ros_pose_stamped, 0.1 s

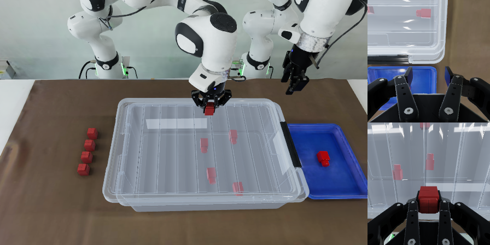R 502 78 207, 0 0 -100, 1 -100 0, 32. L 482 335 304, 0 0 -100, -100 0 0, 56. Camera 1062 -44 886, -59 4 -80, 2 100 3
right_pose: {position: {x: 0.5022, y: 0.0781, z: 0.2072}, orientation: {x: -1.000, y: -0.007, z: 0.002, w: 0.002}}
right_gripper: {position: 0.0315}
left_pose: {position: {x: 0.4823, y: 0.3352, z: 0.3043}, orientation: {x: -0.706, y: 0.708, z: 0.001, w: 0.001}}
left_gripper: {position: 0.0565}

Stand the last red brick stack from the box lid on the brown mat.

right_pose: {position: {x: 0.5148, y: 0.0442, z: 0.2440}, orientation: {x: -1.000, y: -0.008, z: 0.002, w: 0.002}}
right_gripper: {position: 0.0000}
left_pose: {position: {x: 0.4822, y: 0.3352, z: 0.3043}, orientation: {x: -0.706, y: 0.708, z: 0.001, w: 0.001}}
left_gripper: {position: 0.0563}
